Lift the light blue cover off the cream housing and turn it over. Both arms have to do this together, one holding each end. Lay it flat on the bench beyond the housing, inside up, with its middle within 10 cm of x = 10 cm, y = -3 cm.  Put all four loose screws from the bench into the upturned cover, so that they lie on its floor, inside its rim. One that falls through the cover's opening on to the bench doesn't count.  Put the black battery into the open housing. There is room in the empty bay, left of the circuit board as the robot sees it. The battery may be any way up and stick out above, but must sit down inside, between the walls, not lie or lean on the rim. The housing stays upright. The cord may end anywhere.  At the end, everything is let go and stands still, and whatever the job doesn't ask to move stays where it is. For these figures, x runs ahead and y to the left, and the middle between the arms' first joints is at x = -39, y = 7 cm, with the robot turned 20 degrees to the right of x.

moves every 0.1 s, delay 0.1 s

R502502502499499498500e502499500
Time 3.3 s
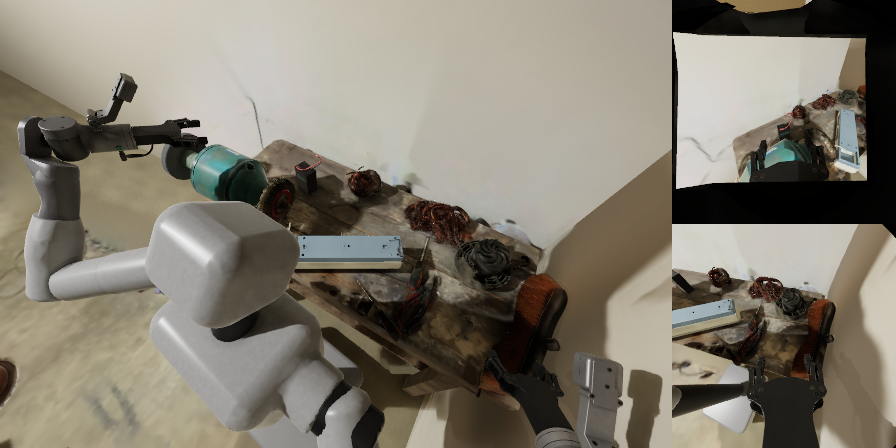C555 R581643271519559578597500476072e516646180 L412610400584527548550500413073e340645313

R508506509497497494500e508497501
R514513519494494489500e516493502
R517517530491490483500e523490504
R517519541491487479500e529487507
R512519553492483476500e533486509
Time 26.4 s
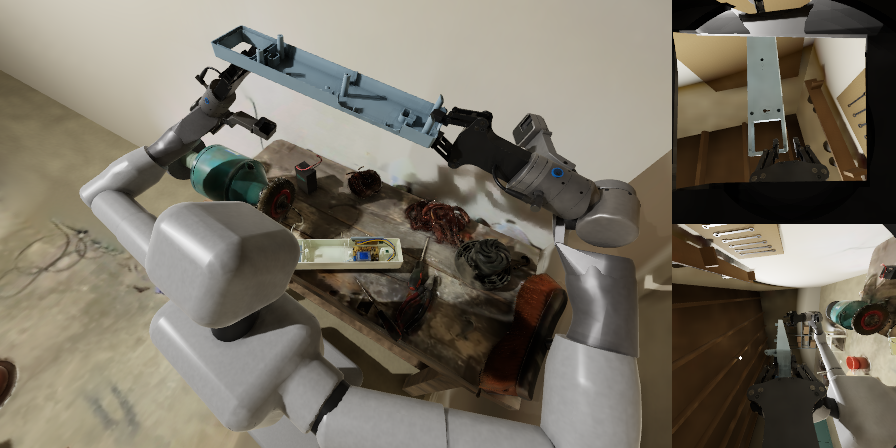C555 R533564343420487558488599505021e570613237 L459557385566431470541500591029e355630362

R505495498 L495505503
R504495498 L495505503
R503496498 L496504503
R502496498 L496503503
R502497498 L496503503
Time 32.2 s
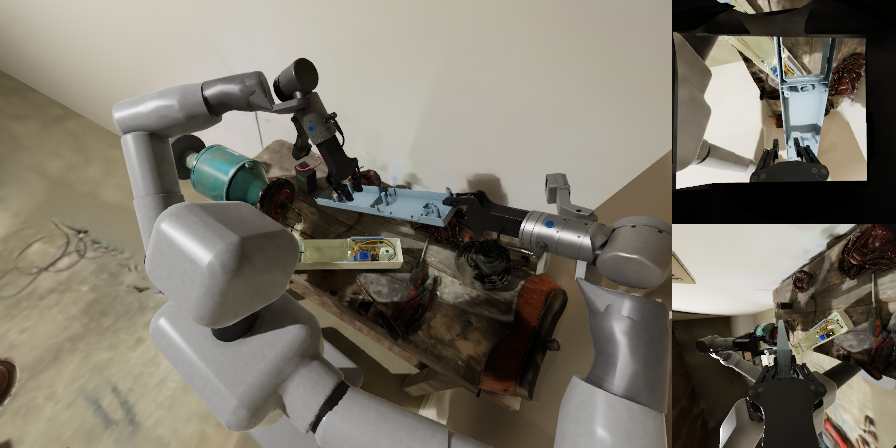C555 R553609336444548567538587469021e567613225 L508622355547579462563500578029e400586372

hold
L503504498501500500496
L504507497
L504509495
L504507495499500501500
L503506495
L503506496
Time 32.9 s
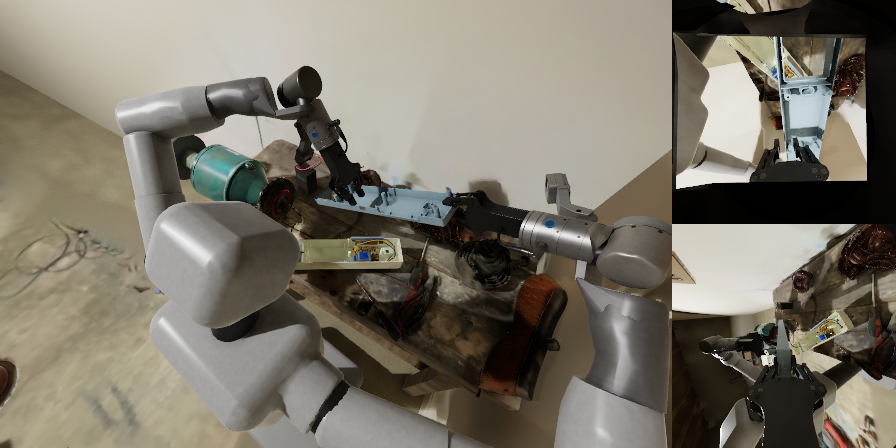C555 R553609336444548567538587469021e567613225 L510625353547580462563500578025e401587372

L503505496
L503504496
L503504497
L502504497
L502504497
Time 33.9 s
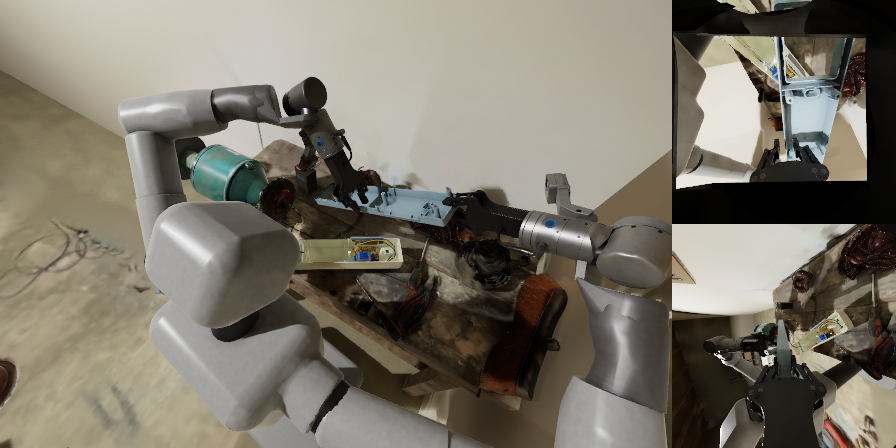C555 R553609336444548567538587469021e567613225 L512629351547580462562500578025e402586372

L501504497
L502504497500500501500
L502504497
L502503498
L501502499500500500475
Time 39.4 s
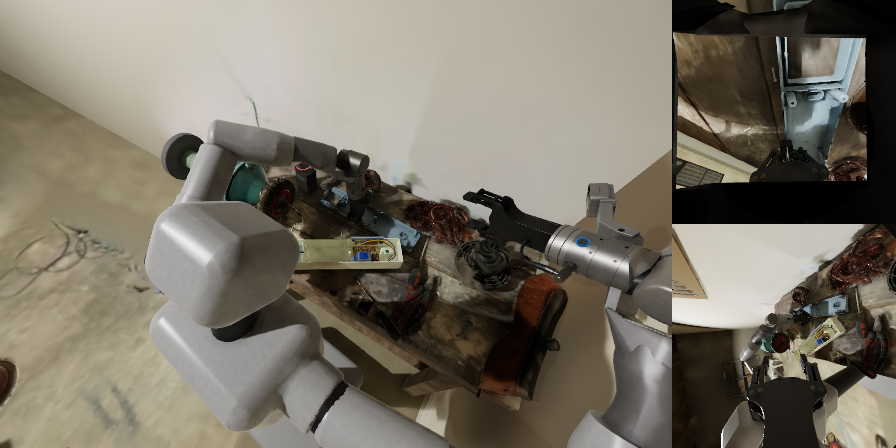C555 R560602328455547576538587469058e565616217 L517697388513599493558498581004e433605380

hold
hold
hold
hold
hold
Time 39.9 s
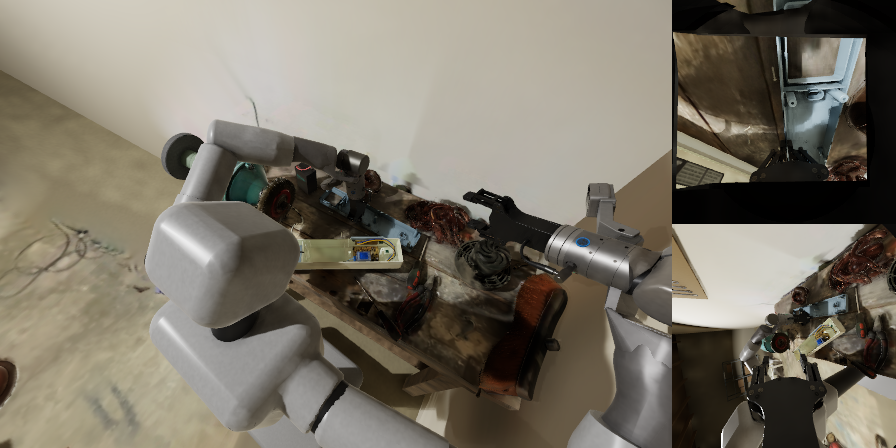C555 R560602328455547576538587469058e565616217 L517697387513599493558498581004e433605380

hold
L501501501
L501502502
L502503502
L501504502
L501504503
L501504503
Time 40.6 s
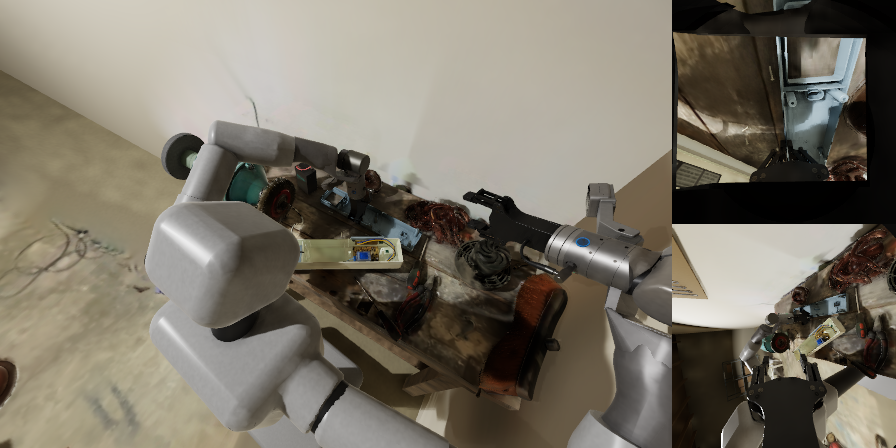C555 R560602328455547576538587469058e565616217 L518697388514599493558498581004e434606380

L500505502
L500505502
L500504503
L500504502
L499505500
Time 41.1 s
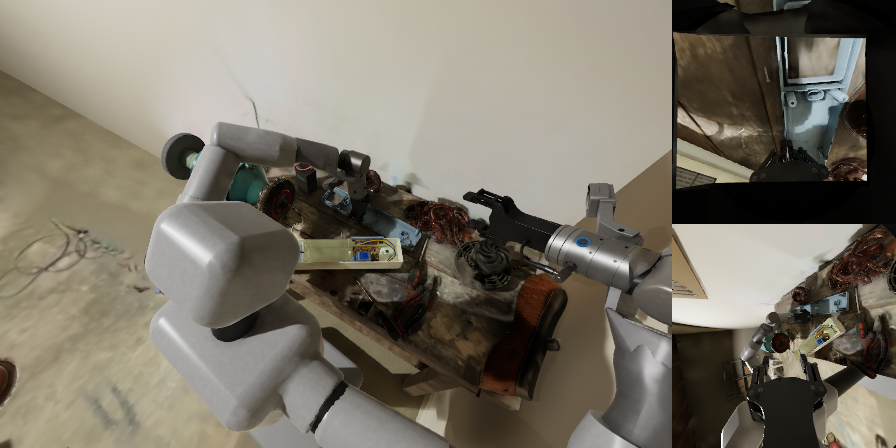C555 R560602328455547576538587469058e565616217 L518698389514599493558497581004e435607380

L499506500
L499507500
L500500500
hold
hold
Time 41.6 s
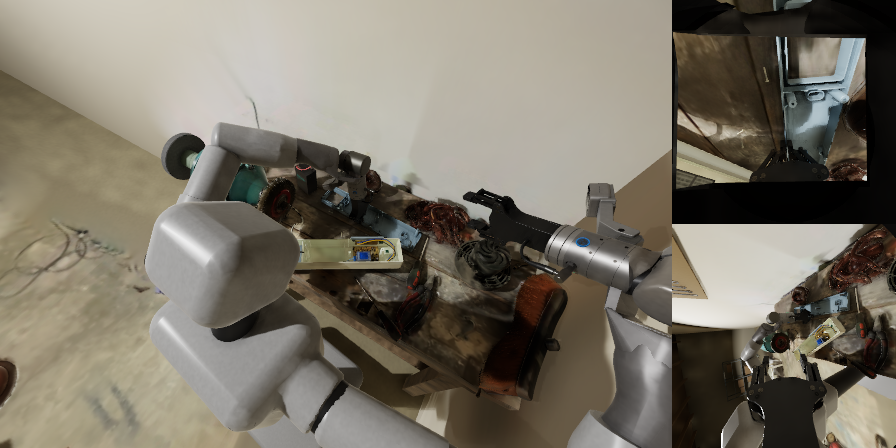C555 R560602328455547576538587469058e565616217 L519699389514599493558498581004e435607380

hold
hold
L499501501500500500514
L500501500500500500512
L500501500500500500510
hold
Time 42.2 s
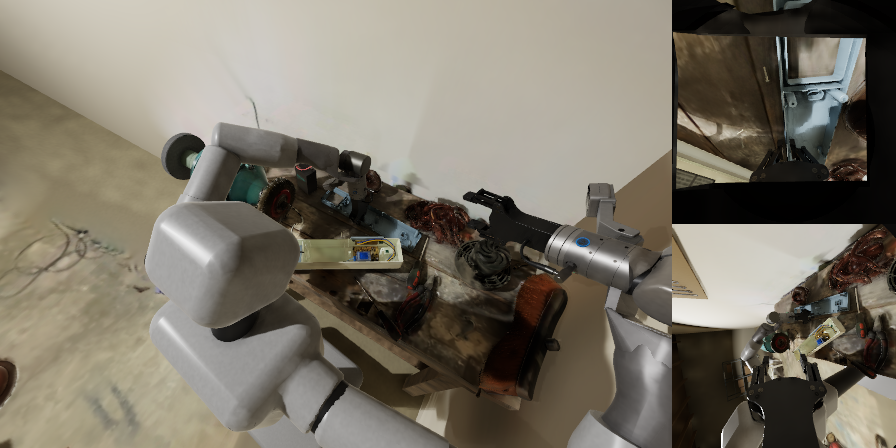C555 R560602328455547576538587469058e565616217 L519699389513599493558498581013e435607380

hold
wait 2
L500480500
L500460500
L502468502
L502488501
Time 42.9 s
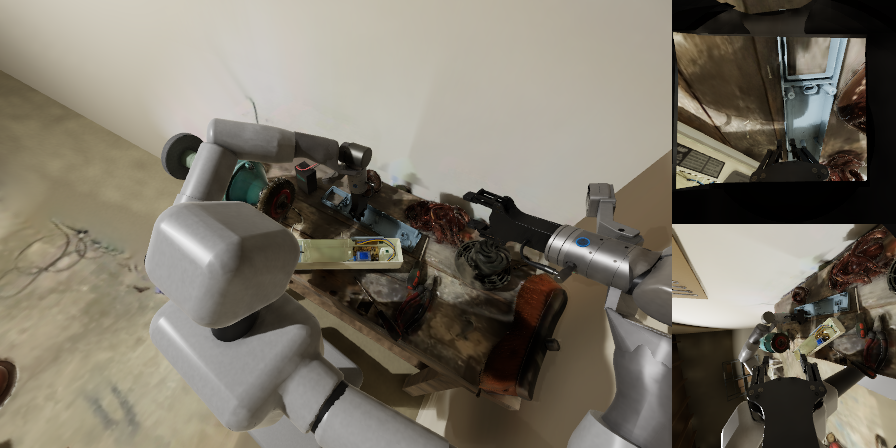C555 R560602328455547576538587469058e565616217 L518690389513599493558498581015e434603379

hold
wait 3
L500500498501502500500e499499500
L500500497502507499500e499496499
L499500495504515499500e499492497
L496503495507521500500e500489495
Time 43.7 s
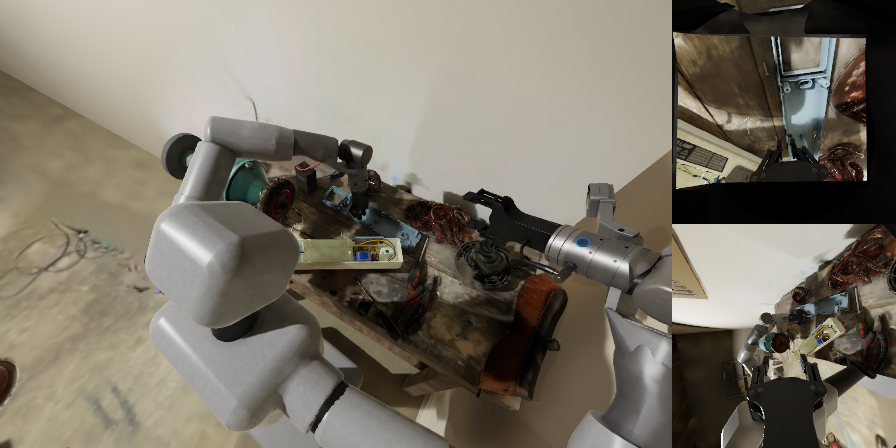C555 R560602328455547576538587469058e565616217 L519689388514599494564495576015e434601378

L493504490507526500500e500487493
L489505488507529501500e499485492
L484506487506530503500e499484491
L480507485505531505500e500484490
L476507487504529506500e499485490
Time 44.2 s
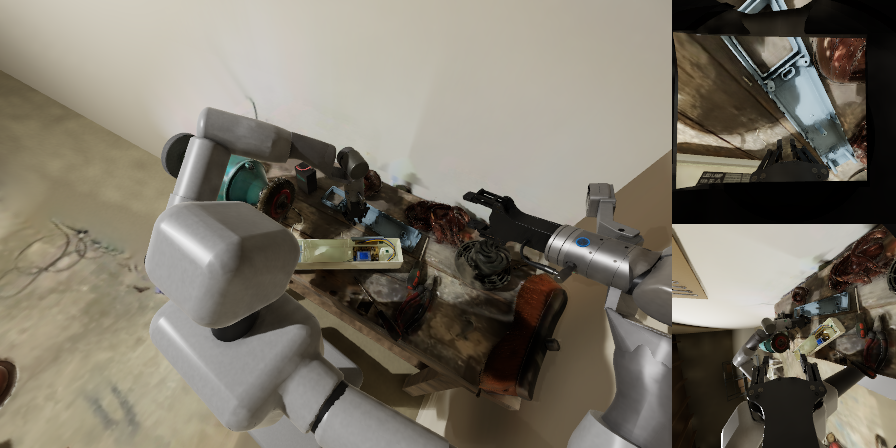C555 R560602328455547576538587469058e565616217 L514691382511599499593490534015e433594374

L474507488503526506500e498486491
L475506490502522506500e498488492
L479504492501517505500e499491494
L487502496500510504500e499495496
L494501499500504502500e500498499
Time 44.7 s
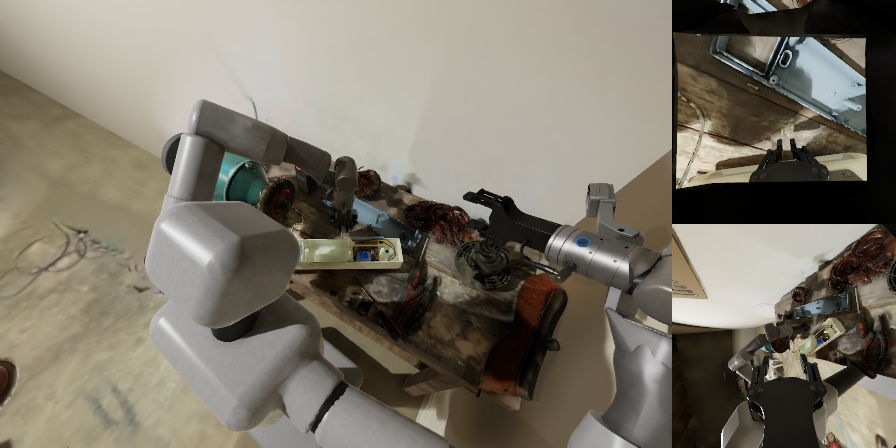C555 R560602328455547576538587469058e565616217 L503694377501600499600499495015e433589371

L498501501
hold
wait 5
L500502501
L500503501
L500504501
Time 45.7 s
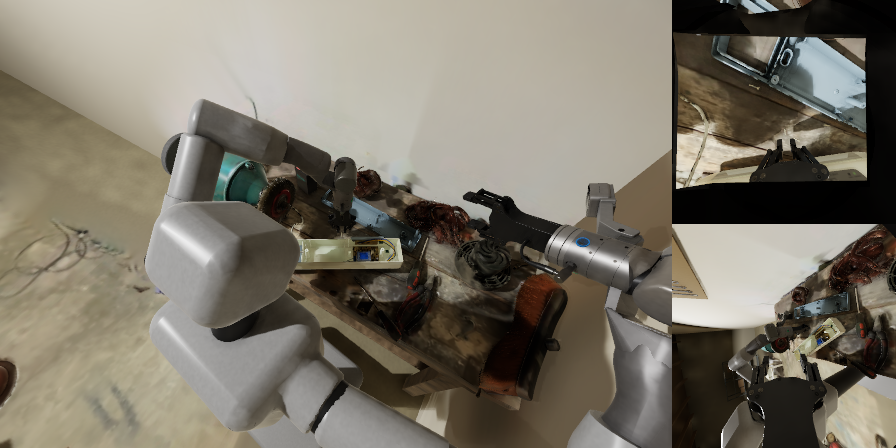C555 R560602328455547576538587469058e565616217 L502694377500600500600500493015e433589370

L500504501
L500504502
L500504502
L500504502
L500504502
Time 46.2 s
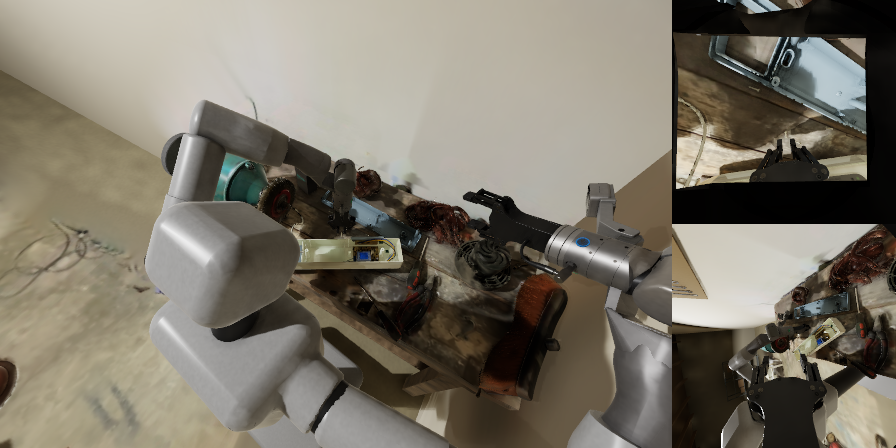C555 R560602328455547576538587469058e565616217 L501696378500600500600500493015e433589371

L500504502
L500504502
L500504502
L500504501
L500504500
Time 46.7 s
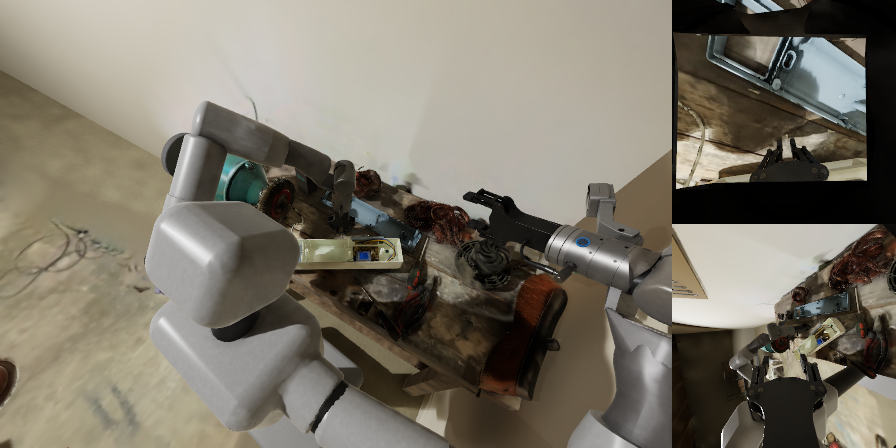C555 R560602328455547576538587469058e565616217 L501698378500600500600500493015e434590371

L500504500
L500504500
L500504500
L500505500
L500505500
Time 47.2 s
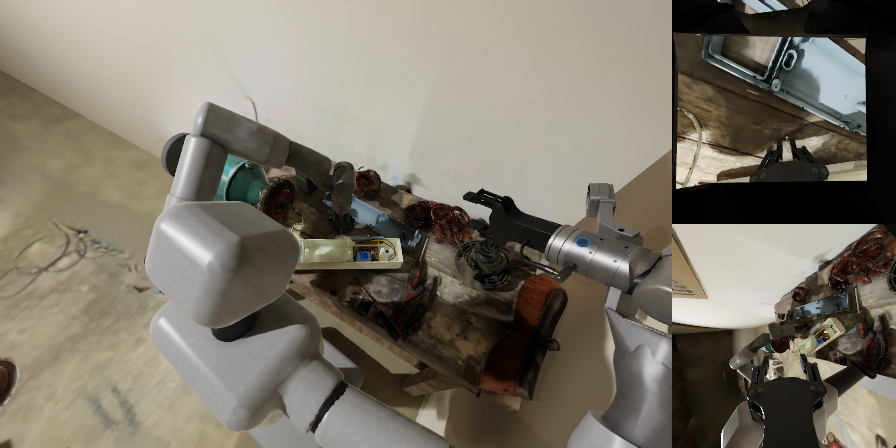C555 R560602328455547576538587469058e565616217 L501699378500600500600500493015e434591372

L500505500
L500504500
L500504500
L500505500
L500500500
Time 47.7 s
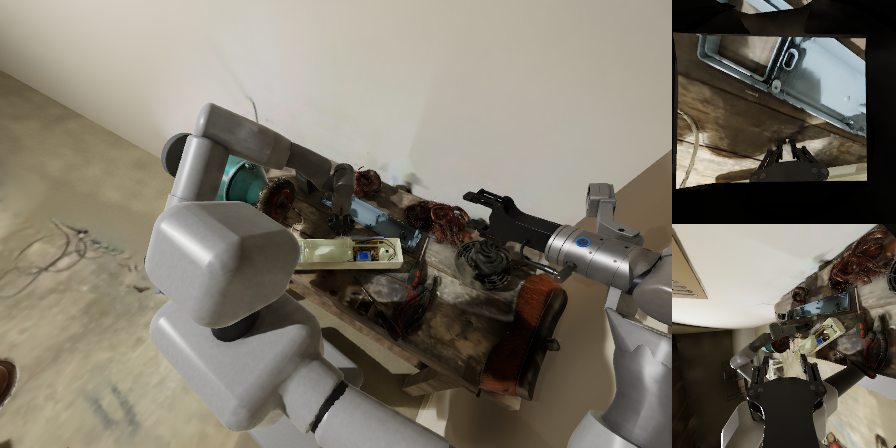C555 R560602328455547576538587469058e565616217 L501701378500600500600500493015e434592372

hold
L500499500
hold
L500501500
L500502500
L500503500500499500495
L500504500500499500495
L500503499500500500487
L499503499500500500489
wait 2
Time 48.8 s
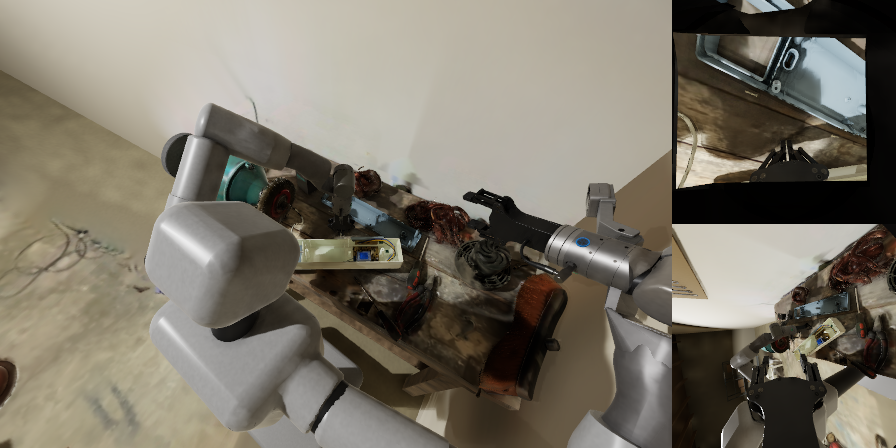C555 R560602328455547576538587469058e565616217 L501701378500600500600500493003e434592372

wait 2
L500494500
L500487500
L501471500
L502459499
L503471501
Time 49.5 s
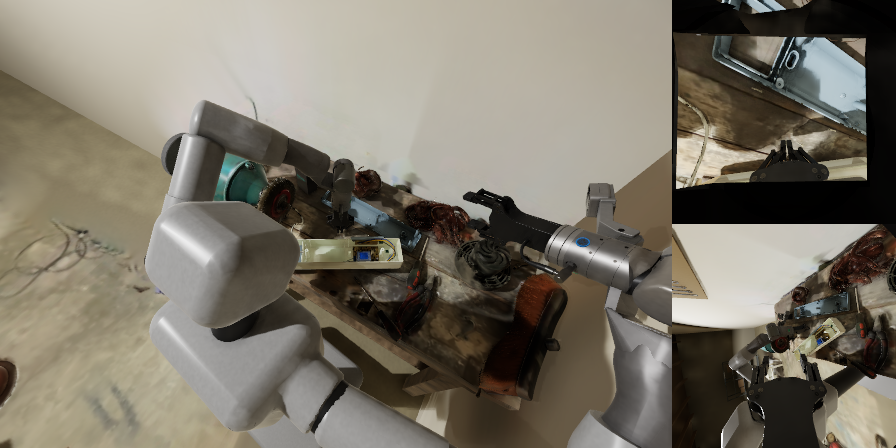C555 R560602328455547576538587469058e565616217 L500694378499600499600501493003e433589371

L503489501
L501498500
L501498500
L501498499
L501498499
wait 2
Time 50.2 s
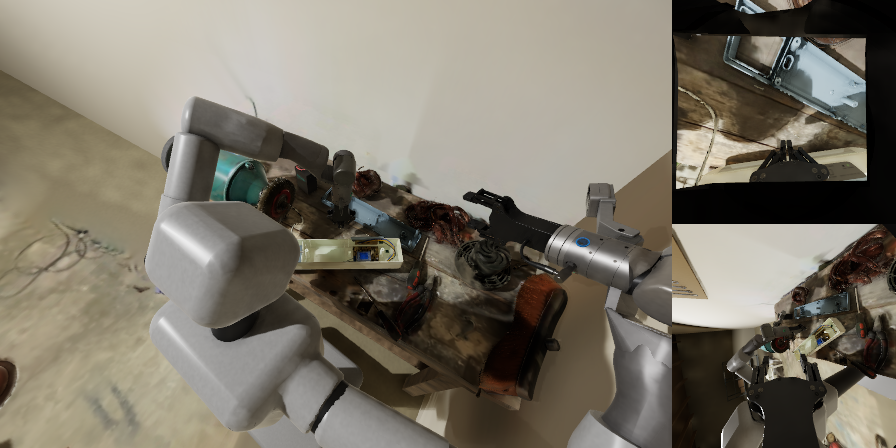C555 R560602328455547576538587469058e565616217 L501689378500600500600500493003e431587370

hold
L503500504500499500498e503502501
L510501514500496500498e509508503
L517503525500492500498e516515505
L522504533500489500498e521521506
L524506536500488500498e524525506
L523507535500488500498e524527505
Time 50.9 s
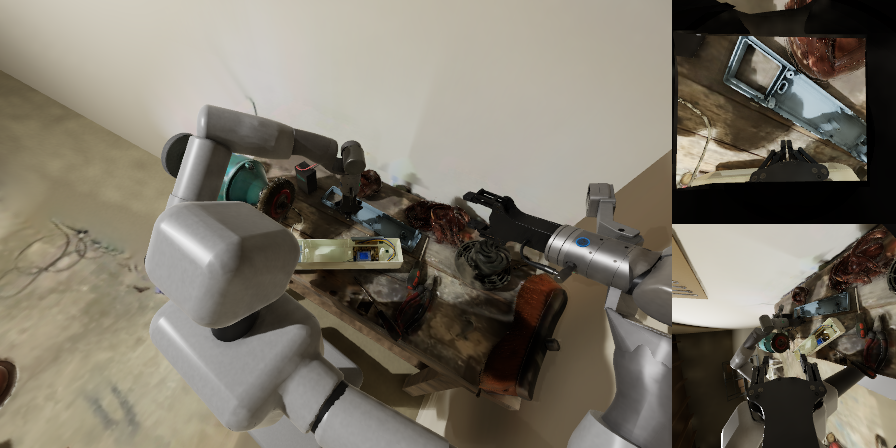C555 R560602328455547576538587469058e565616217 L507689388500600500600500503003e436591371

L519508531500489500498e522526504
L514507524500491500498e517522503
L508505514500494500498e511515502
L504503505e505507500
L501502501
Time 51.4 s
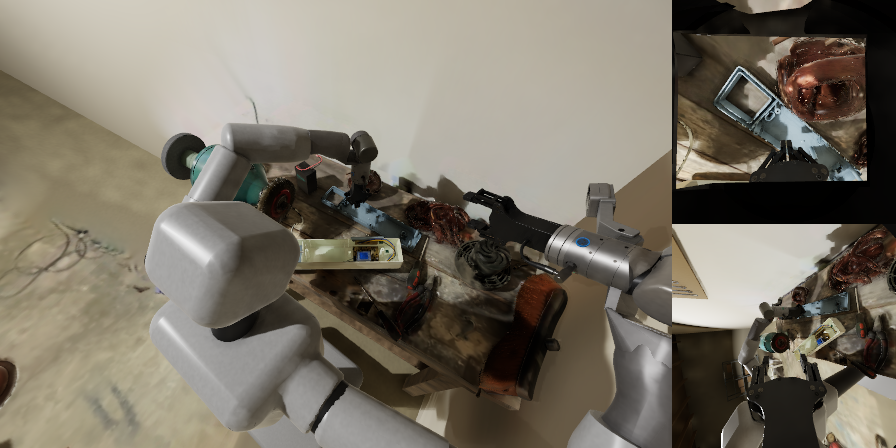C555 R560602328455547576538587469058e565616217 L515692402500600500598500521003e445602373

hold
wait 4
L500507500
L500512500
L500515500
L500515500
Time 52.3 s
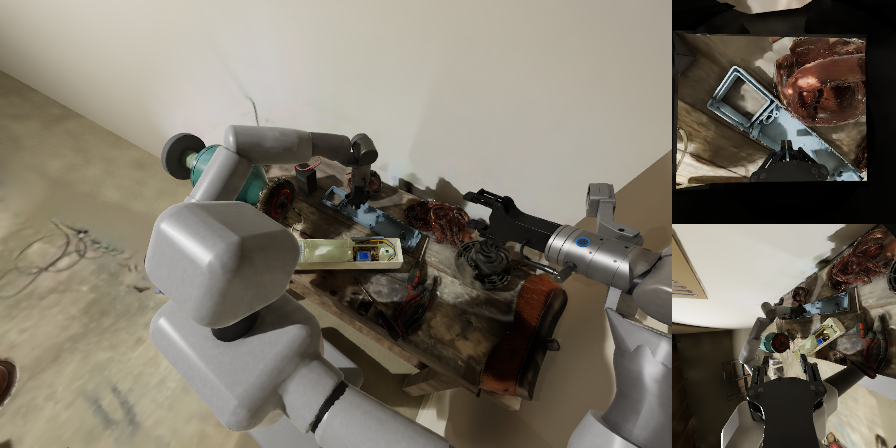C555 R560602328455547576538587469058e565616217 L516695402500600500598500521003e446604373

L499512499
L499506499500500500514
L500502500500500500513
L500501501500500500510
hold
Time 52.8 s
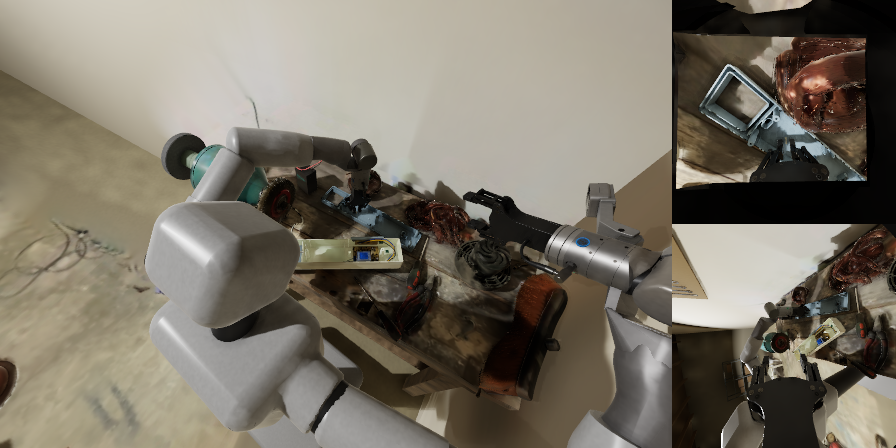C555 R560602328455547576538587469058e565616217 L516698401500600500598500521014e446605374

hold
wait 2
L500478500
L500456500
L503465501
L503487501
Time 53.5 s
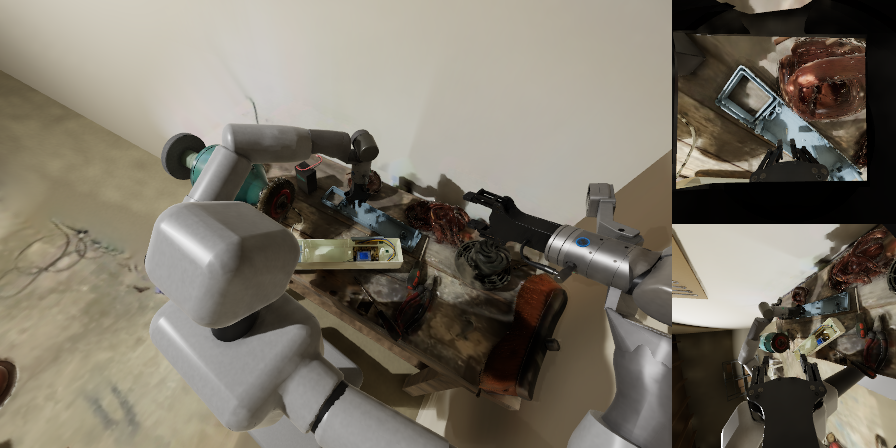C555 R560602328455547576538587469058e565616217 L515689402499600500598500521015e445602373

hold
hold
L500502495498499499500e498501502
L500507485494495497500e491501506
L500512472490489494500e481502511
L498514460487486493500e473502514
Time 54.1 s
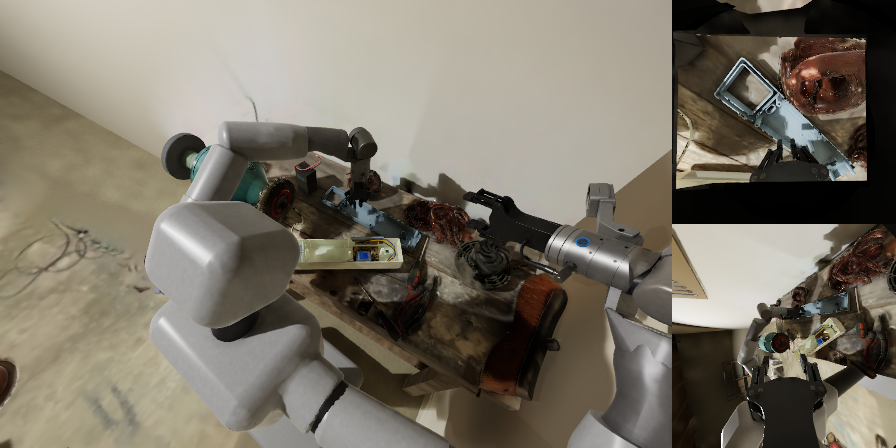C555 R560602328455547576538587469058e565616217 L516689398503600495596498527015e442601374

L495512453486484493500e468503515
L492508451486484494500e465504515
L489502453487485495500e464505513
L487499459490487497500e468505510
L488498468493491499500e475504507
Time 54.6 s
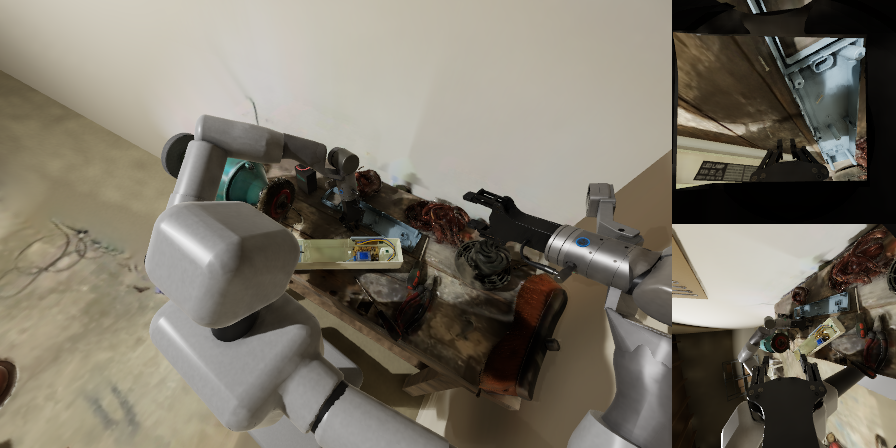C555 R560602328455547576538587469058e565616217 L512694376518595476584498555015e426603381

L492497479496495499500e484503504
L497498491e493501502
L500499497
hold
hold
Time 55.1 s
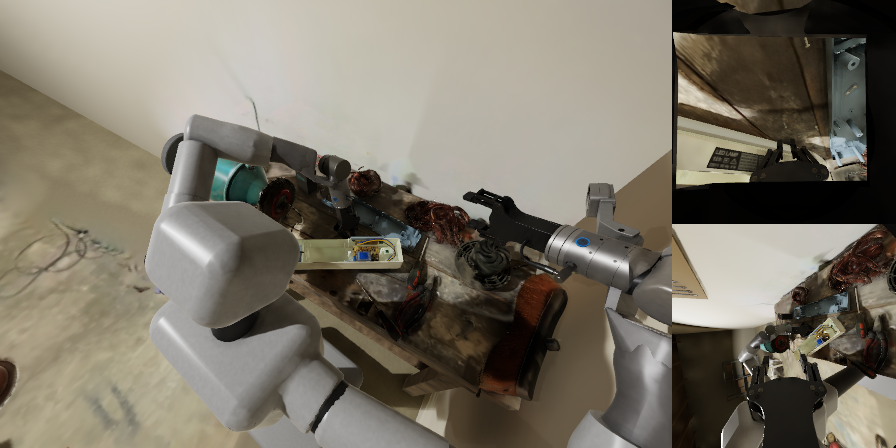C555 R560602328455547576538587469058e565616217 L509693369521594472580500560015e420604383

hold
L501505502
L500511504
L499514505
L499513502
L499512498
L499511498
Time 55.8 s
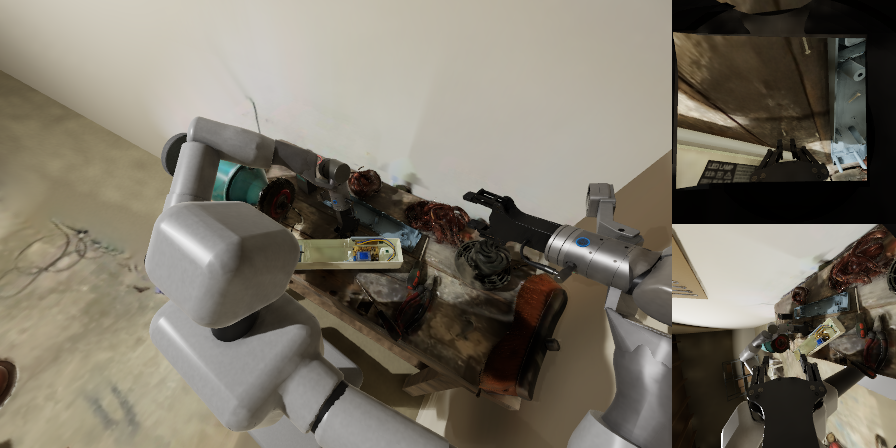C555 R560602328455547576538587469058e565616217 L510698370521594472580500560015e421606383

L498509499
L499506500500500501496
L499504500
L499504500500500500487
L499503501500500500489
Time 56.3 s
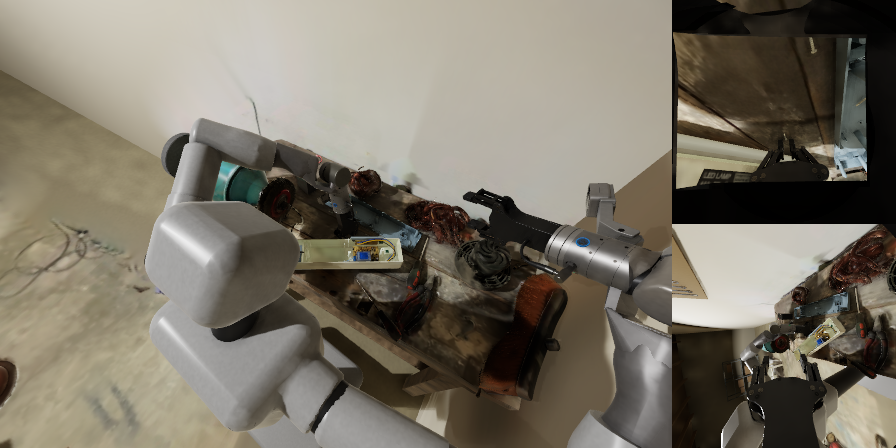C555 R560602328455547576538587469058e565616217 L509700369521594472580500560008e421607384

L498502501
L499502501
L499502501
L499502500
L499494503
L498487505
L501471513
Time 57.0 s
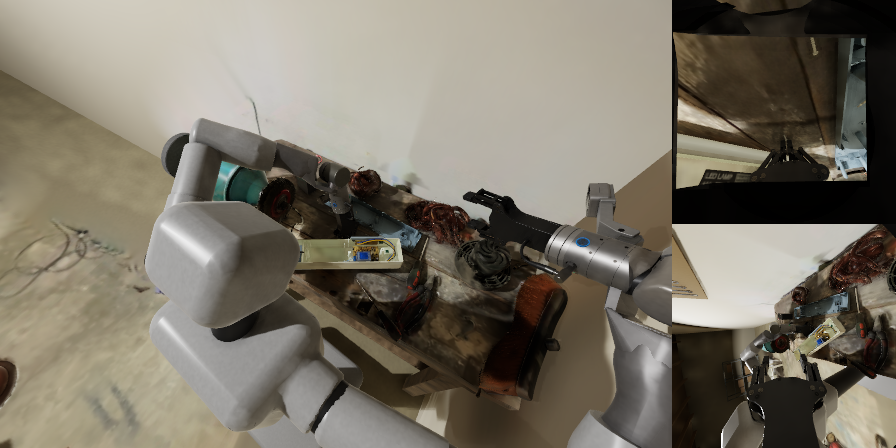C555 R560602328455547576538587469058e565616217 L509700369520594472580501560003e421607384

L502459518
L504470513
L504488505
L501497500
L501497500
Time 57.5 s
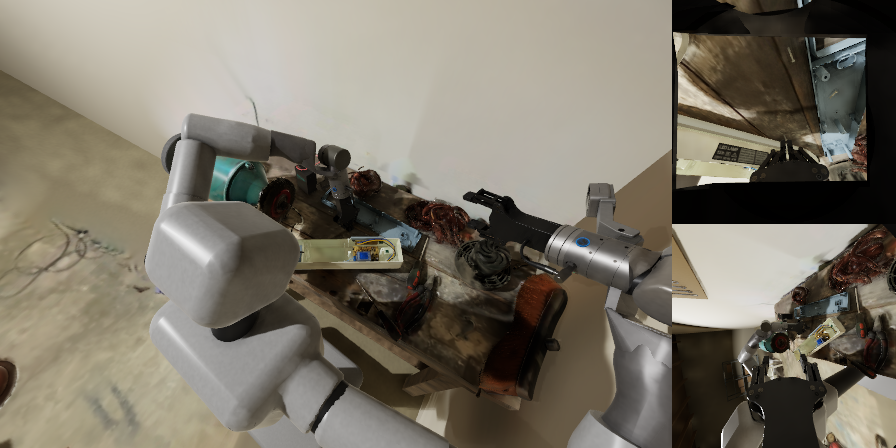C555 R560602328455547576538587469058e565616217 L509689374520594472580500560003e419603382

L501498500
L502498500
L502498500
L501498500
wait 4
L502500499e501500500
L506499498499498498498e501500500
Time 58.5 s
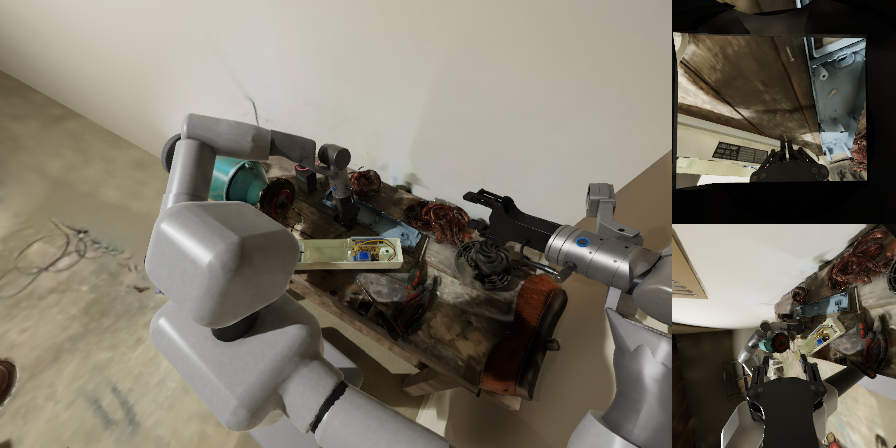C555 R560602328455547576538587469058e565616217 L509688374521594472580500560003e419603382

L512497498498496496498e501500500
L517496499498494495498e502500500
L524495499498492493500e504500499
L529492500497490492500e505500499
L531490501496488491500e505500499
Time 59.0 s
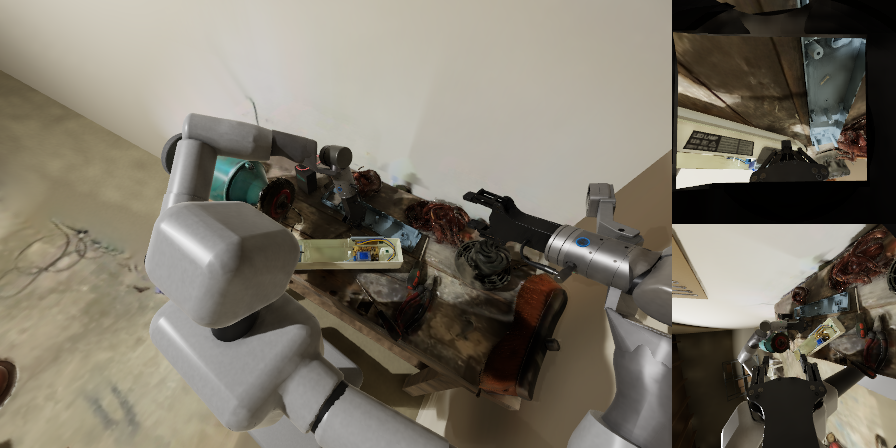C555 R560602328455547576538587469058e565616217 L518685373533590471573495568000e420602382

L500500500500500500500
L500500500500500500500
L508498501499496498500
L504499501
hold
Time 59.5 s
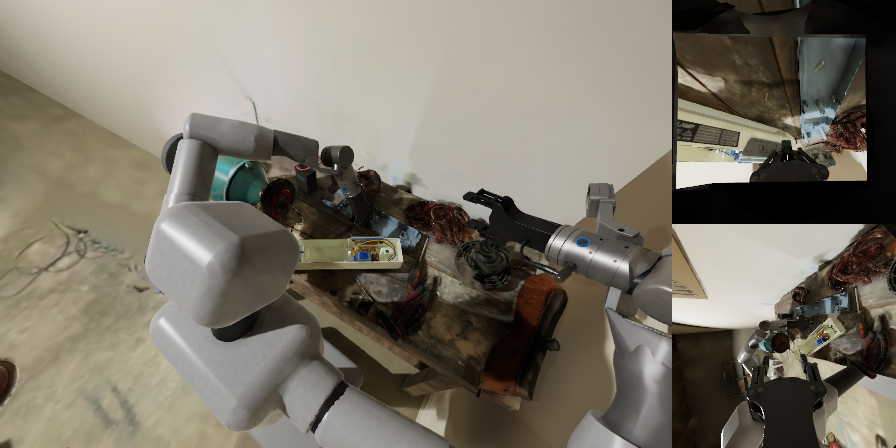C555 R560602328455547576538587469058e565616217 L524683372540587471568493573000e421602382

hold
L497506500503503503500e505498498
L487517498510510511500e517492493
L475526498518517519500e531486486
L471525505523519523500e536483480
L473518511522516522500e534484479
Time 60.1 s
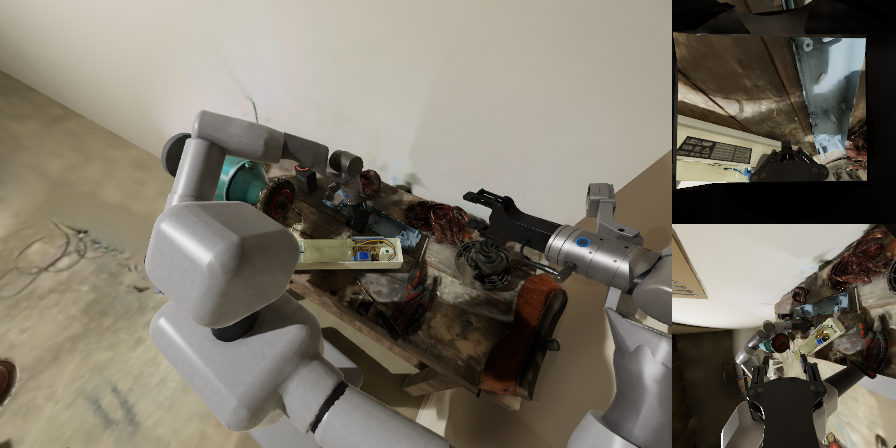C555 R560602328455547576538587469058e565616217 L517691372518597483581495559000e429599378

L482509511516510514500e523489484
L493503507507504506500e508495493
L497501502
hold
hold
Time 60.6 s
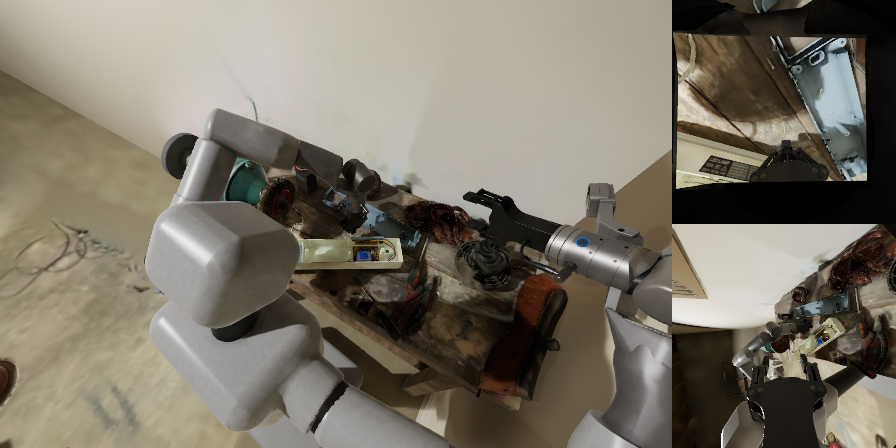C555 R560602328455547576538587469058e565616217 L511694375500600500588500548000e438595373

hold
L498507501500500500514
L498513501500500500513
L498514500500500500510
L498512500
L498512500
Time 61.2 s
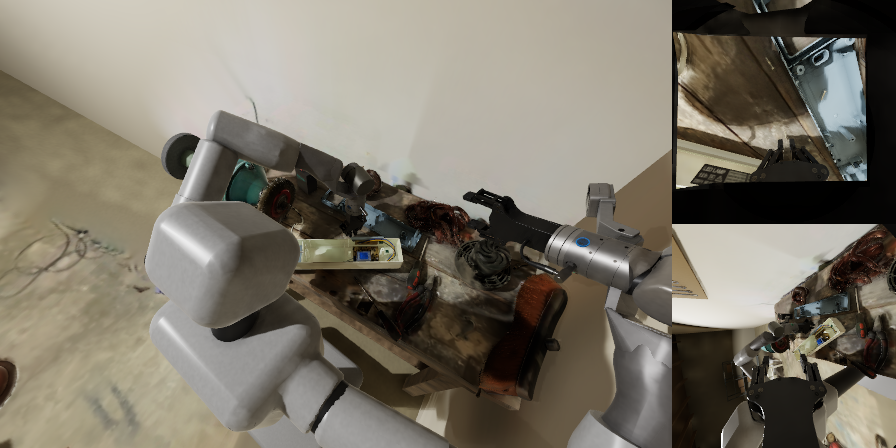C555 R560602328455547576538587469058e565616217 L511698375500600500588500548012e438597374

L498510500
L499508500
L499505500
L499504501
L500503501500500500488
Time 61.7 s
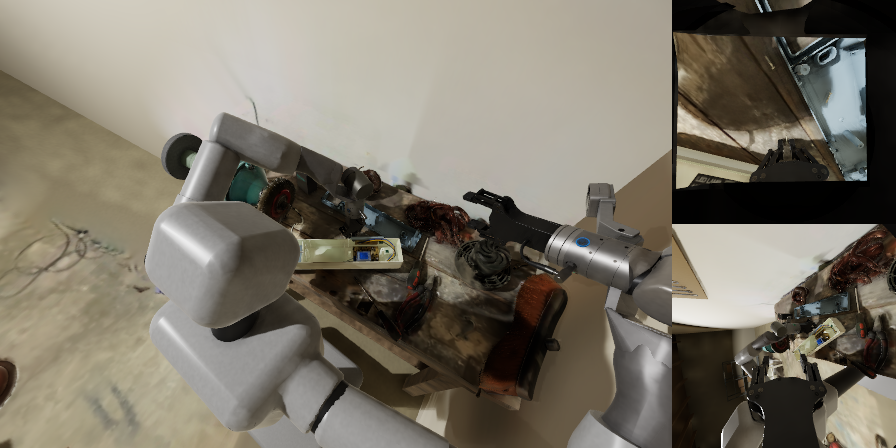C555 R560602328455547576538587469058e565616217 L510701375500600500588500548012e439598374

L500503501500500500488
L499502501500500500495
hold
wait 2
L499494500
L499487500
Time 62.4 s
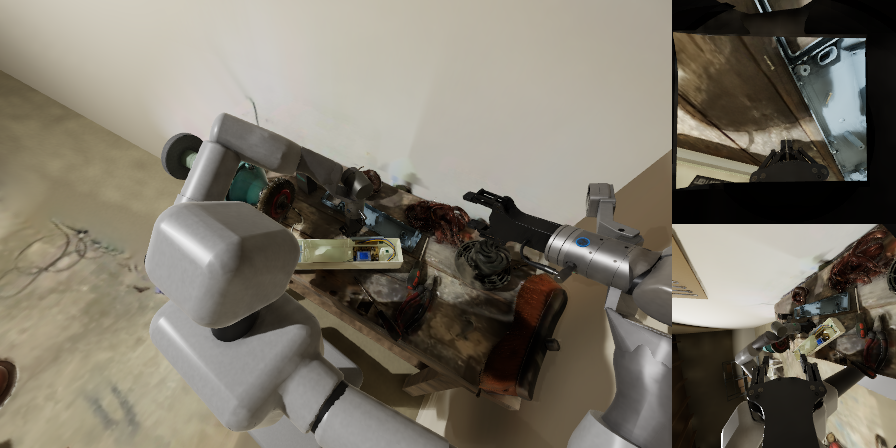C555 R560602328455547576538587469058e565616217 L510701375500600499588500548003e439598374

L500471500
L501459499
L503471500
L503489501
L500498499
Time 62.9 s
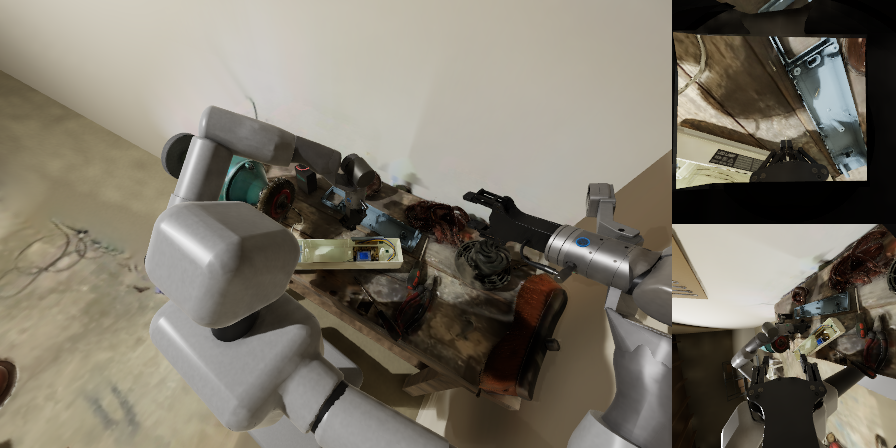C555 R560602328455547576538587469058e565616217 L510690376500600500588500548003e436593372

L500498499
L500498499
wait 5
L502500499e501500499
L506500498499498498498e501500500
L513500496498496495498e501501501
L519500496497494492498e500502501
L524499495496492490498e500503502
